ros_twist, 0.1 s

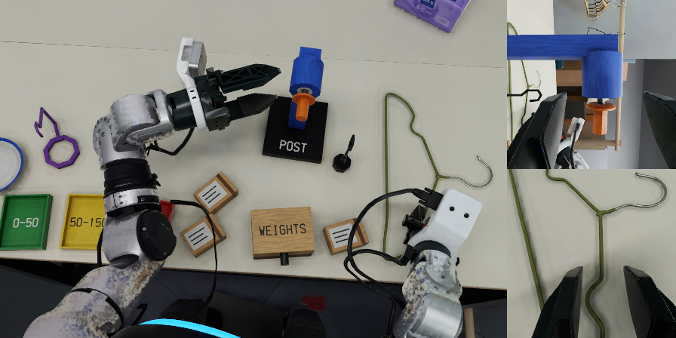R 329 -220 38, 76 -12 -64, -18 -98 -3, 31. L 383 54 200, 55 -84 -1, 1 0 100, 59. Camera 82 -9 712, 34 10 -94, 27 -96 0

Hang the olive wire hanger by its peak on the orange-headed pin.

right_twist: {linear: {x: 0.008, y: -0.003, z: -0.012}, angular: {x: 0.00, y: 0.00, z: 0.00}}
right_gripper: {position: 0.032}
left_twist: {linear: {x: 0.000, y: 0.000, z: 0.000}, angular: {x: 0.00, y: 0.00, z: 0.00}}
left_gripper: {position: 0.060}
